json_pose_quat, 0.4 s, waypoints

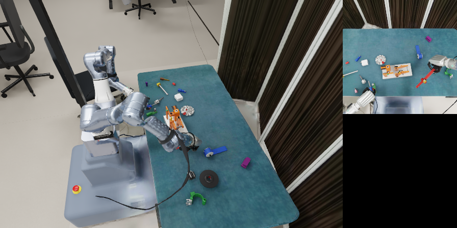R 387 -257 198, -63 22 -75, 69 60 -41, 15, tips -19 100 101, -39 115 130, -34 78 77, -48 82 64, -65 80 58. L 249 221 66, 51 14 -85, 42 -90 10, 41, tips -5 95 120, 12 127 148, 13 82 71, 32 78 72, 49 80 66. Camera 225 -829 1142, 12 65 -75, 98 -19 -1
{"right": {"position": [0.387, -0.257, 0.198], "rotation": [0.350, -0.445, -0.822, 0.058], "gripper": 0.015, "thumb": [-0.019, 0.100, 0.101], "index": [-0.039, 0.115, 0.130], "middle": [-0.034, 0.078, 0.077], "ring": [-0.048, 0.082, 0.064], "little": [-0.065, 0.080, 0.058]}, "left": {"position": [0.249, 0.221, 0.066], "rotation": [0.010, -0.935, -0.223, -0.276], "gripper": 0.041, "thumb": [-0.005, 0.095, 0.120], "index": [0.012, 0.127, 0.148], "middle": [0.013, 0.082, 0.071], "ring": [0.032, 0.078, 0.072], "little": [0.049, 0.080, 0.066]}}

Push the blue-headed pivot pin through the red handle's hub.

{"right": {"position": [0.423, -0.280, 0.130], "rotation": [0.300, -0.574, -0.750, -0.133], "gripper": 0.000, "thumb": [-0.019, 0.100, 0.102], "index": [-0.038, 0.115, 0.130]}, "left": {"position": [0.252, 0.067, 0.080], "rotation": [-0.043, -0.946, -0.121, -0.297], "gripper": 0.000}}
